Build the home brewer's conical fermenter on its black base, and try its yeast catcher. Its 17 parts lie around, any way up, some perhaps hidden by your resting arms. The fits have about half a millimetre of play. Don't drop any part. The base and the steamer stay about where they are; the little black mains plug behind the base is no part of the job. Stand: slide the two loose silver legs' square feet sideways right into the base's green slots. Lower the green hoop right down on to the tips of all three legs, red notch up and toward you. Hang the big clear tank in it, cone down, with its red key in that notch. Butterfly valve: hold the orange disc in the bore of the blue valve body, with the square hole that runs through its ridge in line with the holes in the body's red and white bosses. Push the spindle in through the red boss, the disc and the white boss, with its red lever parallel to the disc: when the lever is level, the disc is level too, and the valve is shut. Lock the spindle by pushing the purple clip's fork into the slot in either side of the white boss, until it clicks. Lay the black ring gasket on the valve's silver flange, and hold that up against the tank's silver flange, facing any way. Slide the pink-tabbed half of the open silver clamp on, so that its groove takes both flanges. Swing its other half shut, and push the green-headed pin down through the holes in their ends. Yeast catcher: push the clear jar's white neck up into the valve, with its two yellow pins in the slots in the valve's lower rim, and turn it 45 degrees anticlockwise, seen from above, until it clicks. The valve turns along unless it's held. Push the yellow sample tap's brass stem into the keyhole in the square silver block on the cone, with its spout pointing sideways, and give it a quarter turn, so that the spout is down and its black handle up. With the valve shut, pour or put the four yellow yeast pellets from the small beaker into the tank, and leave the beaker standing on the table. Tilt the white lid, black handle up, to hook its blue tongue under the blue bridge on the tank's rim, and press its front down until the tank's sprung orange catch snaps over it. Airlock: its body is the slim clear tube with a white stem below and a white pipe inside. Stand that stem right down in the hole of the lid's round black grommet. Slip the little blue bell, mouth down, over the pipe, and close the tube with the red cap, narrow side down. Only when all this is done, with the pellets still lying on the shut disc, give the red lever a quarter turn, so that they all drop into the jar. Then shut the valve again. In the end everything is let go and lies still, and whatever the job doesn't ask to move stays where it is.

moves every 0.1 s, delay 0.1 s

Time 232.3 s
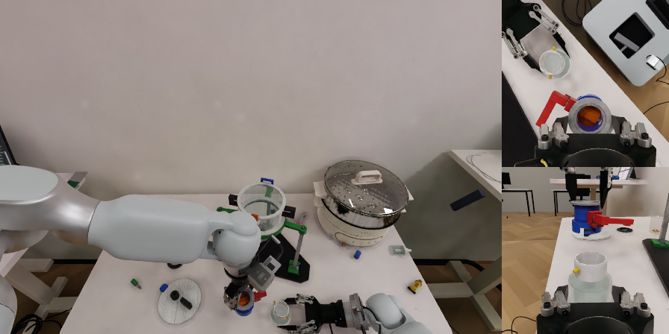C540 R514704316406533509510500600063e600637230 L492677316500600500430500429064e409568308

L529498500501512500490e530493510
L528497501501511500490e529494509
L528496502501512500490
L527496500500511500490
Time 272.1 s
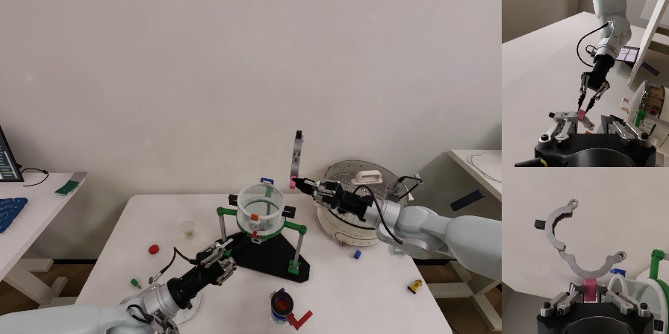C540 R521608365416497554508598518018e627563260 L495620330579474556543588479035e364593261

R481488483500501509490e503516495 L499490501493497492500e500508494
R481490483501501510490 L500490500493497492500e500508494
R478487482502502513490 L496487504490495489500
R479492483500500509490 L498491502493497492500
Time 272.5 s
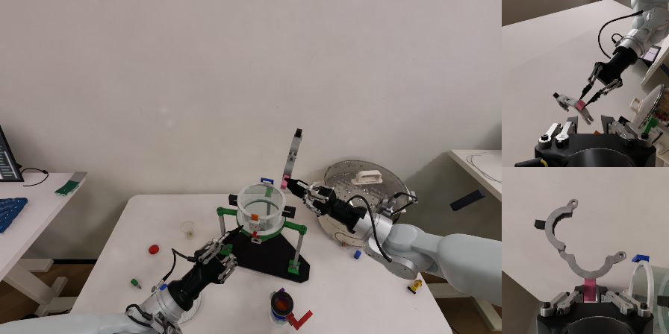C540 R514603359419483557494598521018e627569260 L493615332571472565557577472035e364595259

R476495483500500509490e496519506 L499490501493497491500
R474491483502502513490e493527510 L496488505490495488500
R477497483500500510490 L499490501493497492500
R479502485499499509490 L499490501494498493500
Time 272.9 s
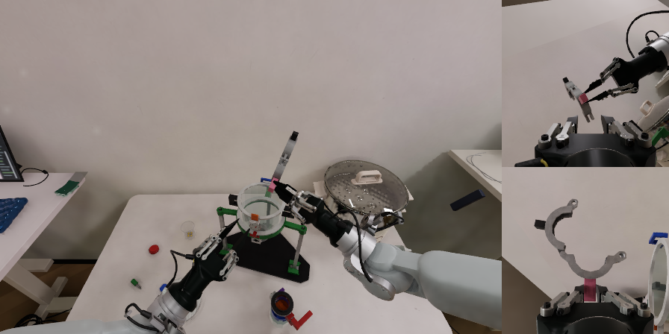C540 R506602353423472558482596522018e625576263 L493611333564470571567567467035e365597259

R481498489501501510490 L497491503492497492500
R477501486501500509490e489529510 L498490502493497492500
R484500490500500506490e495525501 L500493500496498495500
R489500493500500506490 L500495500496498496500
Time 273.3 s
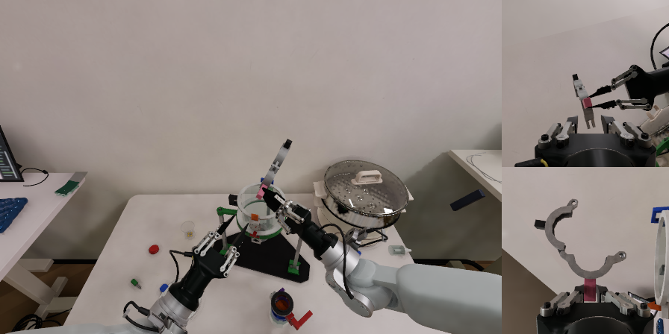C540 R501601350428463559472593524018e622583267 L491608334558471576574557464035e365598259

R489500494500500505490 L499495501496498495500
R488500494500500505490 L499494501496499495500
R490499495501501505490e494521499 L499496501497499496500
R491499495501500504490e495524496 L500496500497499497500
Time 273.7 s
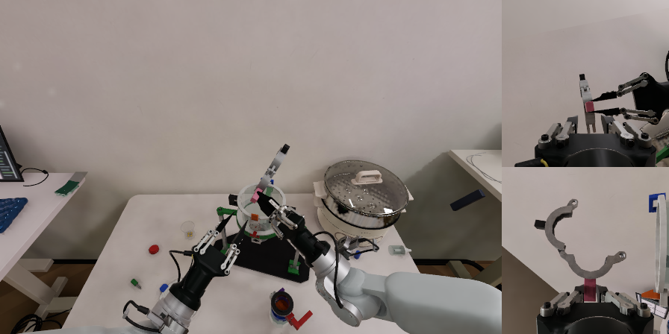C540 R497602347431458559467591525018e620589268 L491606335555472579578551463035e366599259

R493501496500500504490 L500497501497499497500
R493500496500501504490 L500496501497499497500
R493499497500501504490 L499497501498499497500
R494498498e497512497
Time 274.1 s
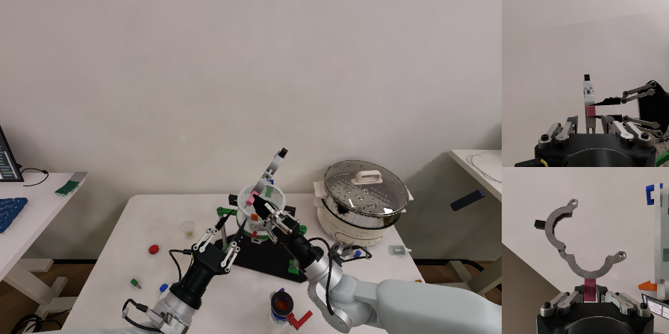C540 R495603346433456560463589525018e619595267 L490605335553473581580546463035e366599259

R497497499e499509496
R499497500
R499498500
R499497500
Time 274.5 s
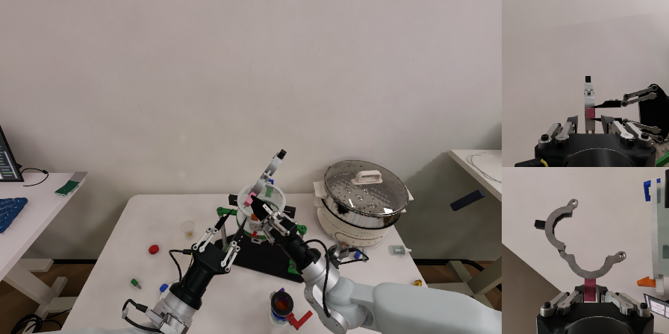C540 R495603346434455560462589525018e618597266 L490605335553473581581546463035e366600259

R499497500
R499497500
R499498500
hold
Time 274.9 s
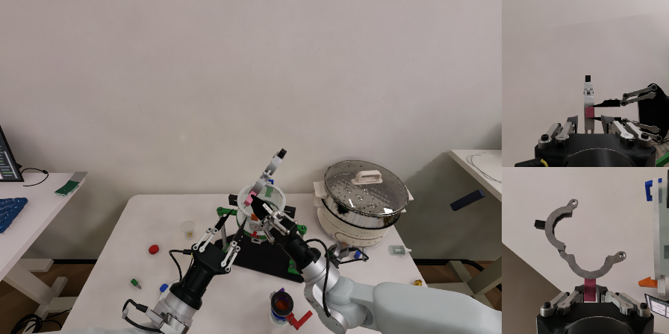C540 R494602346434455560462589525018e618597266 L490605335553473581581546463035e366600260

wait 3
L505498507
L508497512
L507496512
L505497511
L505497510499500501500
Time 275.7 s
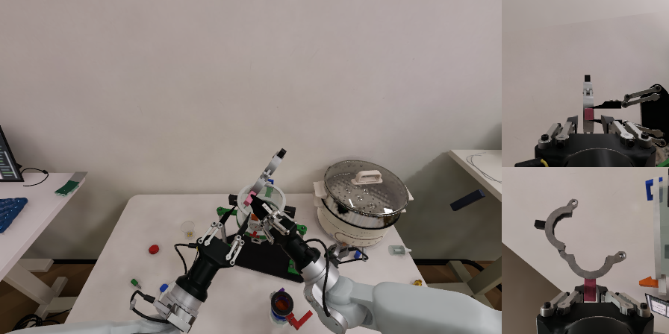C540 R494602346434455560462589525018e618597266 L493604339552473581581545462035e368601262

L505497508
L504496505
L504497505
L503498506
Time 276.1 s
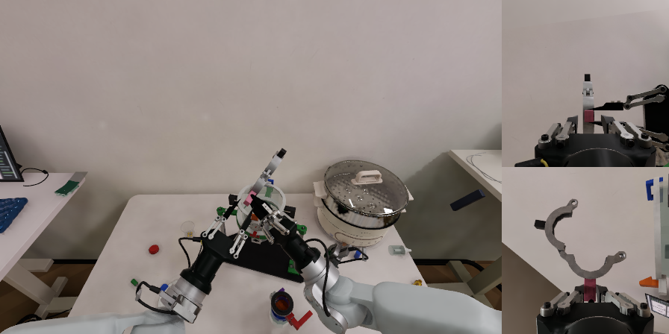C540 R494602346434455560462589525018e618597266 L494603342552474581581545462035e369602264

L504498507
L504498506
L502498504
hold
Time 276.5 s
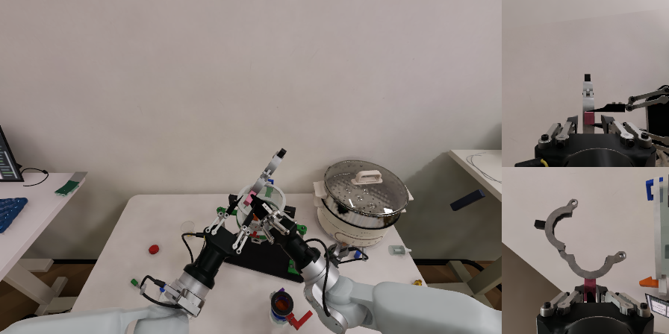C540 R494602346434455560462589525018e618597266 L496602343552474581581545462035e370602265

hold
hold
L500500500501500500465
L500500500501500500465
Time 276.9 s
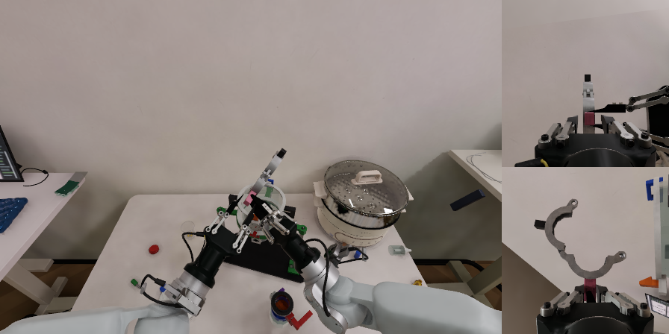C540 R494602346434455560462589525018e618597266 L496602344553474581581545462024e370602265

L500500500500500500476
L500500500500500500487
L500500500500500500487
L500500500500500500487
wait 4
R500500500500500500514
R500500500500500500514
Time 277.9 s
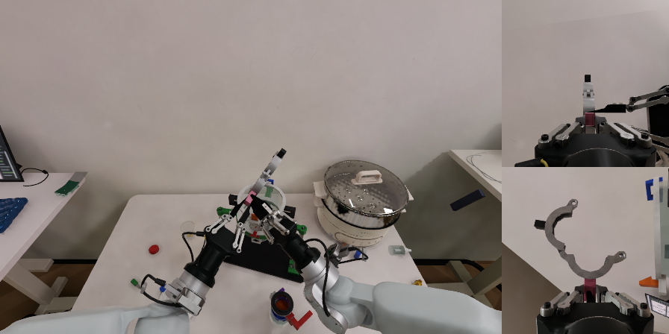C540 R494602346434455560462589525018e618597266 L496602344553474581581545462014e370602265

R500500500500500500512
hold
hold
hold
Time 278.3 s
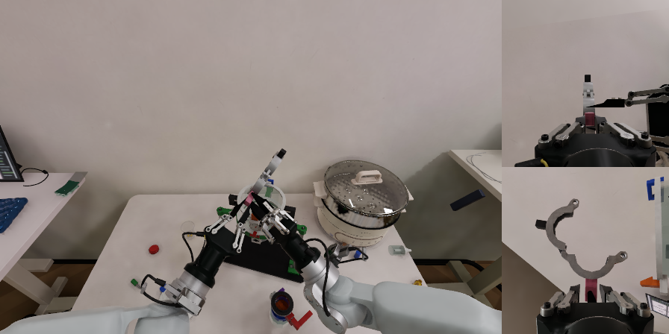C540 R495602346434454559462589526030e619597265 L496602344553474581581545462014e370602265

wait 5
R508506493
R514510488
R517513487
R511509493e507505484
R509507494e505506485
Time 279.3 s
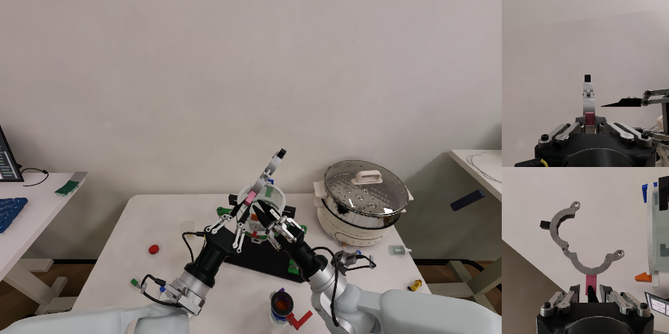C540 R498605342433455559462589526030e620597262 L496602344553474581581545462014e370602265

R510506494
R509507493
R508505495
R507506495
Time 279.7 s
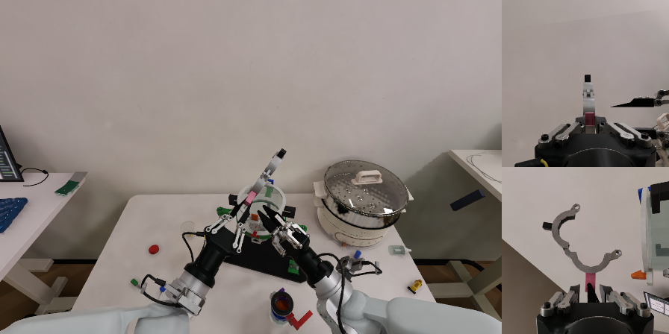C540 R501606340434454559462589526030e622598258 L496602344553474581581545462014e370602265

R507505495e504504489
R506506495e504504488
R507505496
R505503497
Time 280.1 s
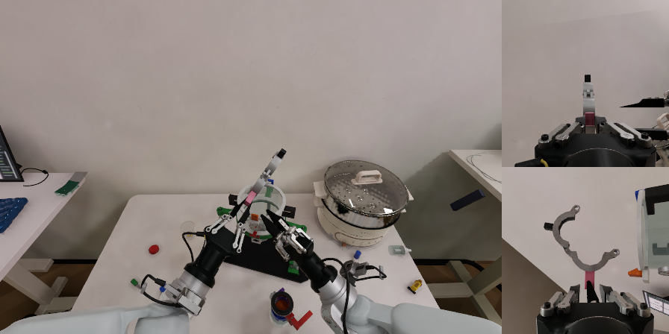C540 R503608338434455559462589525030e623599256 L496602344553474581581545462014e370602265

R503501499
hold
hold
hold
R511506497505499495540 L490505490505500502490
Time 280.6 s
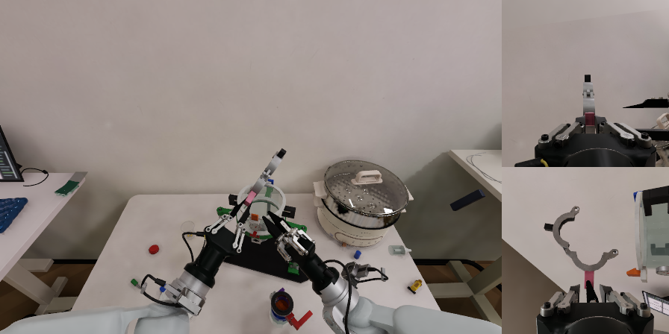C540 R504608337434455559462589525030e624598255 L496602344553474581581545462014e370602264

R520511494510498491540 L479511481509499504490
R522512498509499491537 L479517484506498504490
R520514498509499491518 L480517484506499504490
R520516495511498489507 L477515480509499505490
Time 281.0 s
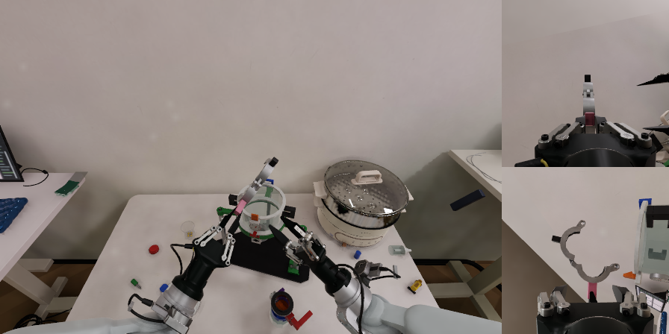C540 R510612334426455551471589536075e626595252 L489604337553465577579553469014e366600259

R518516498509499491500 L479518485507498505490
R516519499510499491500 L480518485507499505490
R513524495512498489500 L477517482510500506490
R511520498508500492500 L480517488507500505490
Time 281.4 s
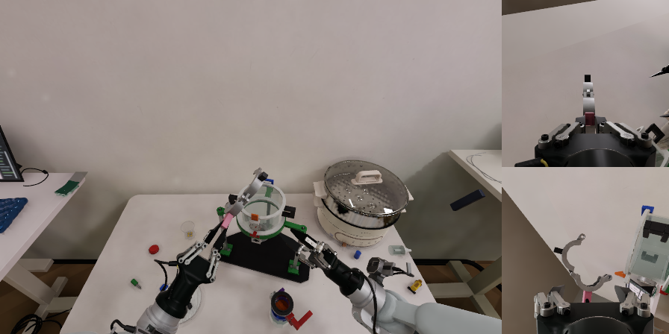C540 R516621331418460541483585550076e627594251 L479611329556459572575563479014e363597253

R510522498509499491500e499505497 L481519490507500505490e495498487
R510529494513498488500 L477519487510501507490e495498485
R512537495514498487500 L472526489511501509490
R510538493514498488500 L473525492511502510490
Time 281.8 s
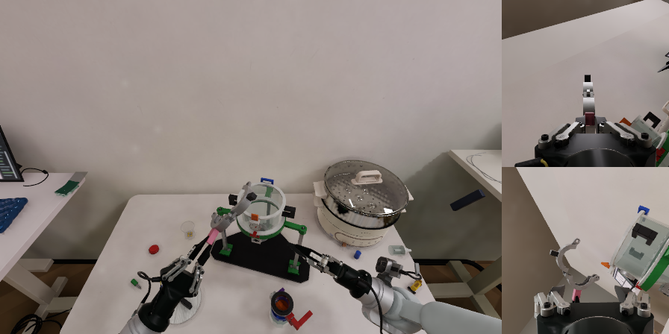C540 R519630329412466533493578562076e626595251 L471616325561454565569571486014e361596250

R506524497508499493500 L484517496506501506490
R505525497507499492500 L485518497505501507490
R505530493512497489500 L485520493508504508490
R506523497508498492500e498508499 L486517497506502506490
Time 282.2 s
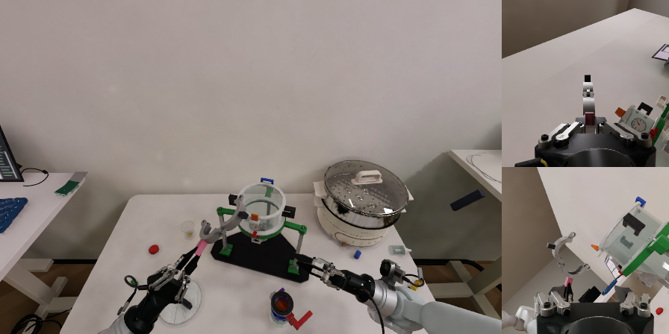C540 R522643326406475525501568574076e625597252 L464624322568454556560579492014e360595248

R506522498508499492500e498508498 L487517499506502507490e499503492
R506530494512498490500 L488519495507504509490e499503492
R506524496508499493500 L488518499504502507490
R505523496508499493500 L490517499504503507490
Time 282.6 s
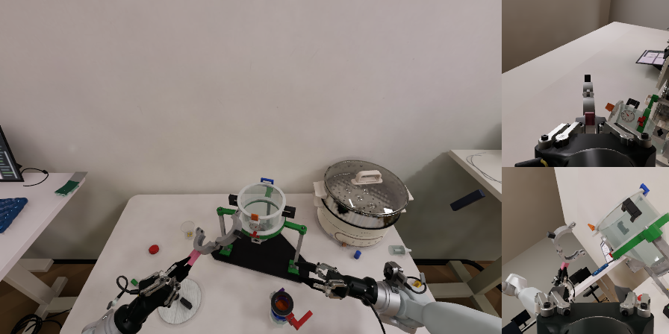C540 R524651324404482520506558581076e624599253 L461630321575456550553585496014e360595247

R506530491512498489500 L492520496506505509490
R505524494508499492500 L492516500505502507490
R506523494507499493500 L494516500504503507490
R506529490511498490500 L497520498504505509490e501505498
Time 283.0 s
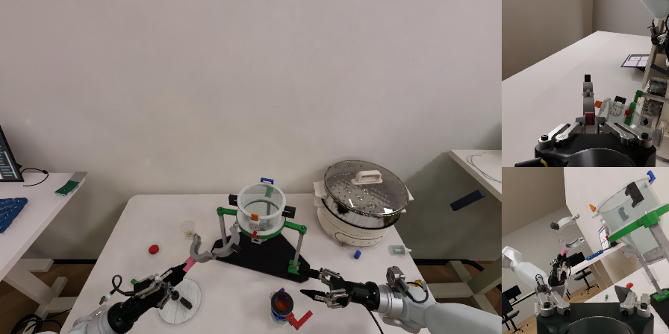C540 R526660321402491516510546588076e624600253 L459636319582461542543590499014e360595247

R506526491508498492500e499507494 L495517501503503508490e501504496
R505524490508498493500e500508492 L495517503503503508490
R506529487510499491500 L497520502503505509490
R506527487508499492500 L496517505502504508490
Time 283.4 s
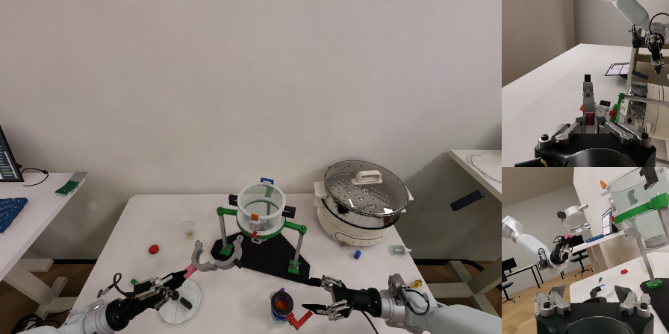C540 R528672316401503513513531594076e623602252 L457644319589470535532595501014e360596247

R507527487507499493500 L497517506502504508490
R508531486509498492500 L499519507502505509490
R508532485508498492500e499510488 L498518508501504509490
R504533489507499493500e496516488 L498518510501504509490
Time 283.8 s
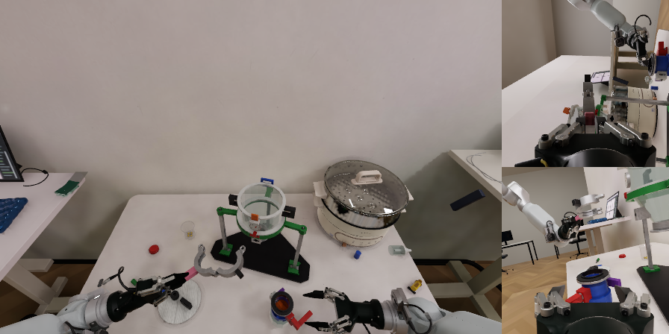C540 R531685310401514510512516598076e623604250 L457651322594482527519598501014e362597251

R500534493507500494500 L499519511501505509490
R497533493506499495500 L500518512500504508490
R498519497503499497500 L499510508500502505490
R494513504503500497500e494514494 L499509506500502504490
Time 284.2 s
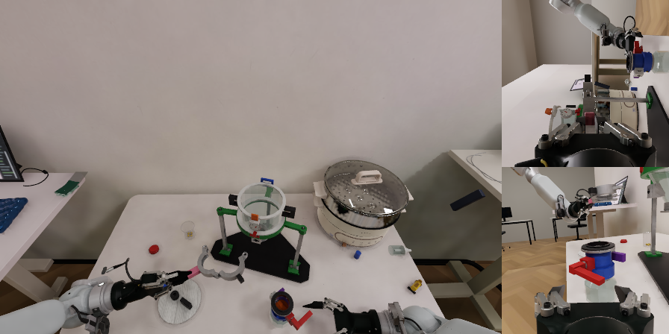C540 R531694308402519510512509599076e621609248 L457657326597490523510600501014e363597254

R490511510504500497500e493516493 L500509506500502504490
R488508512503500498500 L501509507500502504490
R490507509502500498500 L500507506500501503490
R492506508503500498500 L500506505500501503490
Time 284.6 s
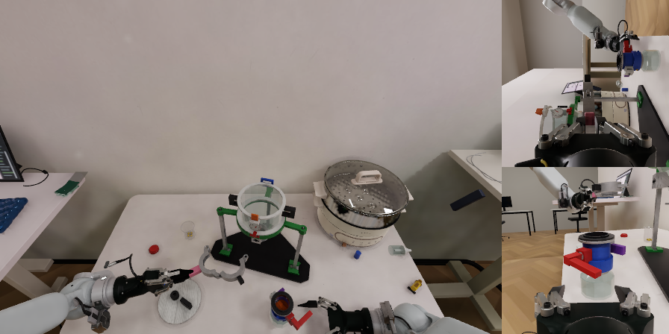C540 R527698311403523510512504599076e619613247 L457660328598495520505600501014e364598256

R494504508e494510496 L500505503e502495509
R494503507502500499500e494512494 L501504503500501502490e502495510
R495504506 L501504502
R494504504501500499500 L500504503500501502490
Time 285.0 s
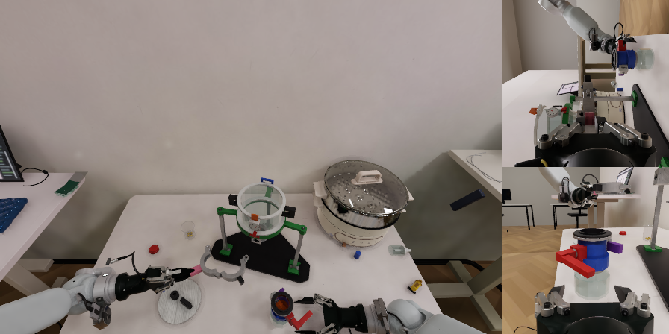C540 R525700313404525511512501599076e617616247 L457661329598498519502600501014e364597258

R495504505502500499500 L500505502
R497501504e496506497 L500503502
R498500503e497505496 Le501497504
Le500496504
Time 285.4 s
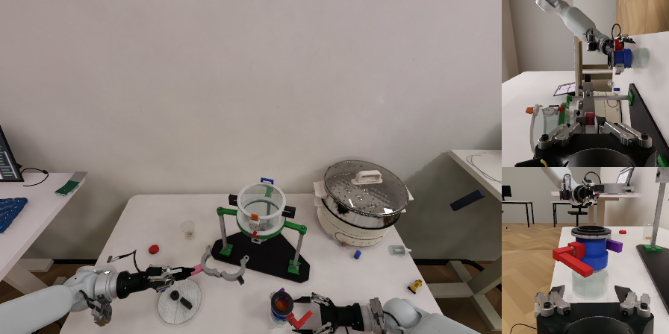C540 R524701315404525511511499599076e616617246 L457663330598500518500600501014e365597259

hold
hold
hold
hold
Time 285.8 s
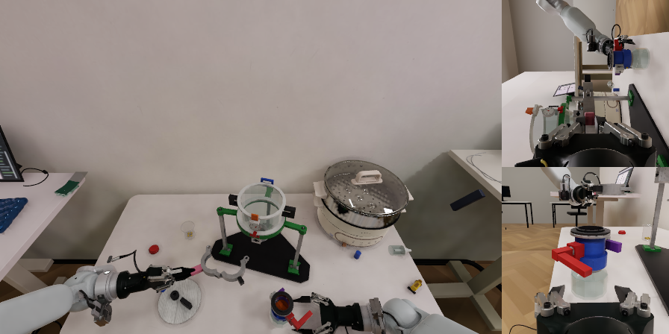C540 R524701315404525514514499599076e617617244 L457663330598499518501600501014e365596260

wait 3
R499500498500507500500
R499500497500514500500
R499500489499516500500
R500500488499517500500
R499499488499517500500e508496465
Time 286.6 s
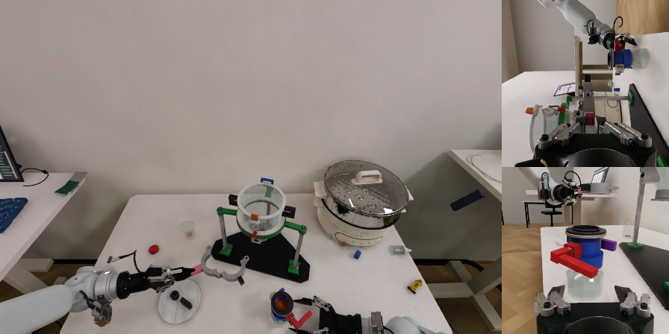C540 R524701315409525534534498594076e619615237 L457663330598499518501600501014e365596260

R498500487498516501500e505499465
R498499489499517501500
R497500489499517501500
R497499490499509501500
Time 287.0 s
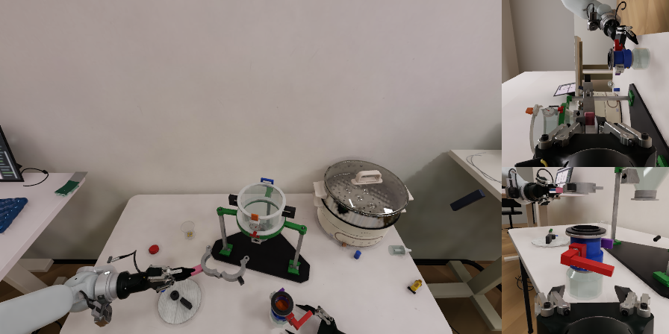C540 R523701312421525555557500582076e621614226 L457663330598499518501600501014e365596260

R498500492
hold
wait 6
R493501505
R488503509
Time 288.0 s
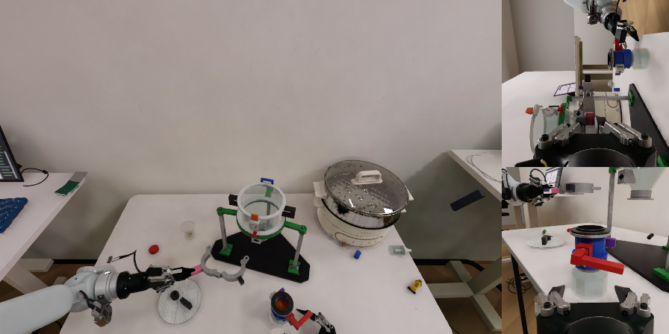C540 R523701311421526556558500582076e621615225 L457663330598499518501600501014e365596260

R485503511500501500500
R488503510
R492501505e493510496
R494501505e493509495
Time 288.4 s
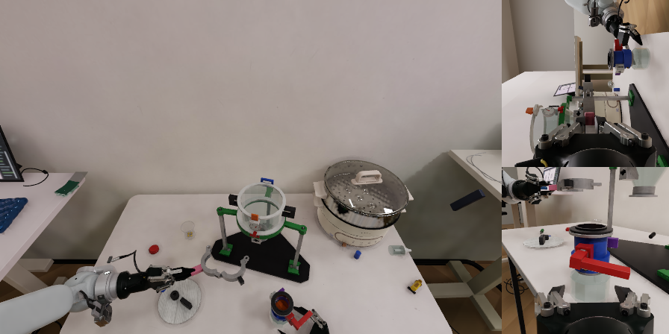C540 R518702315421526556558500581076e619618225 L457663330598499518501600501014e365596260

R494503504
R493503504
R493503504
R493502506
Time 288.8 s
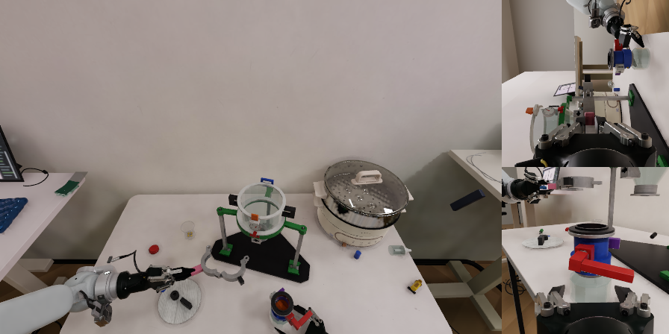C540 R516703316422526556559500581076e617620224 L457663330598499518501600501014e365596260

R494502505
R496501503e495506497
R498501501e497504496
hold
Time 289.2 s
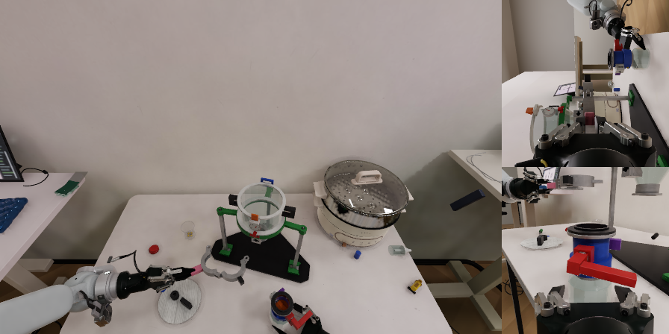C540 R515703317422526557558500581076e616622224 L457663330598499518501600501014e365596260

hold
hold
hold
R499500500500500500460
R500500500500500500460
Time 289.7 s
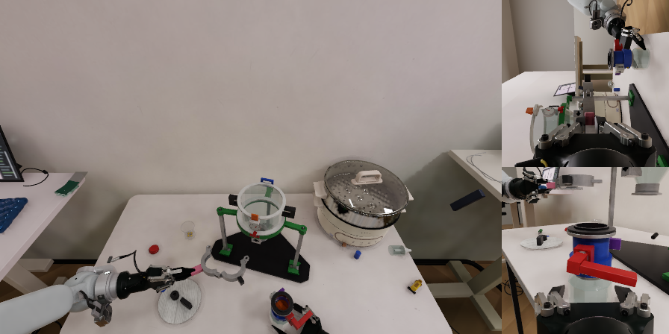C540 R515703317422526556558500581067e616622224 L457663330598499518501600501014e365596260

R500500500500500500460
R500500500500500500460
R500500500500500500460
R500500500500500500460
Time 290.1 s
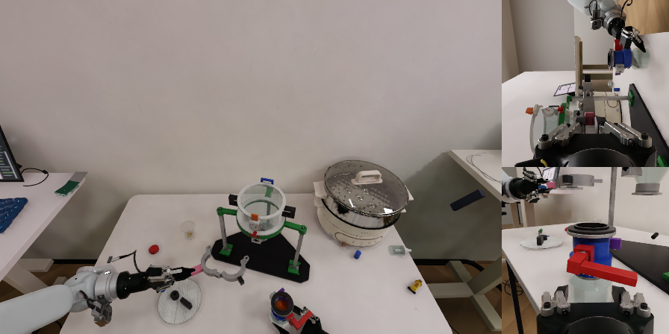C540 R515704317422526556558500581063e616622224 L457663330598499518501600501014e365596260

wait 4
R500483501
R500466501
R497465511502506501490
R495476521502512501490
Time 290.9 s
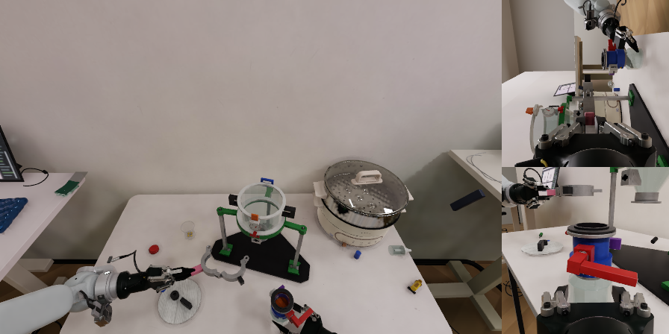C540 R515695319424526560562499579063e617620223 L457663330598499518501600501014e365596260

R490490524500516501490
R487494527500518501490
R486496526500519502490
R486496525501519502490
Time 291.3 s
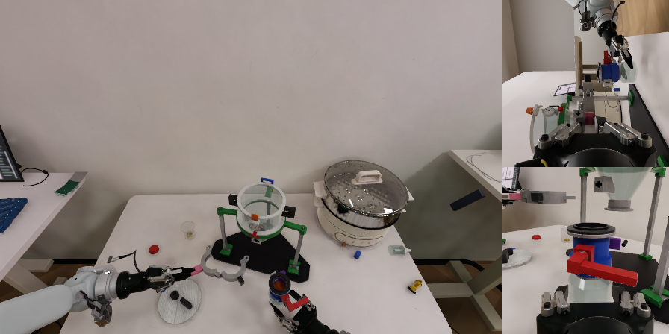C540 R514695330442528577580499560063e613625221 L457663330598499518501600501014e365596260

R489496524501518502490
R491496523500519502490e465531490
R496497525500519502490e462530491
R499498526500519503490
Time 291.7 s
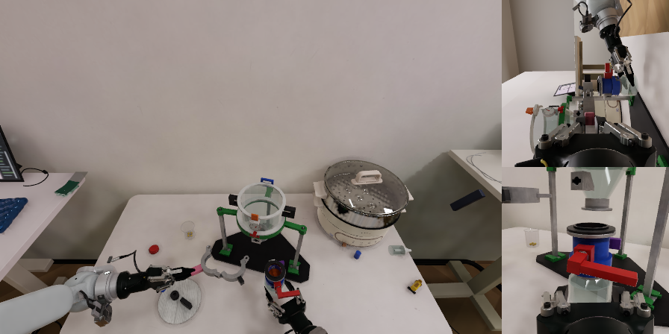C540 R512695339465528589593499537063e600637219 L457663330598499518501600501014e365596260

R503500529501520502490
R503499531501520501490
R492499531501514501490
R482499532501509502490
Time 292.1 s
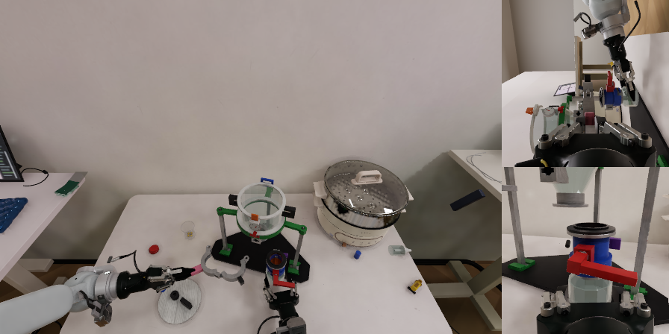C540 R514697350488528595599499513063e585646220 L457663330598499518501600501014e365596260

R479498530501506501490
R480496527501504501490
R483495523501503501490
R490495514
